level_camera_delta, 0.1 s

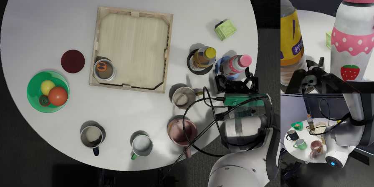R 347 1000 154, 1 32 95, 100 0 -1, 88. Camera 1078, 1 100 5, 100 -1 0

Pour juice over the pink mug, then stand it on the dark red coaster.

R487465460501497500500
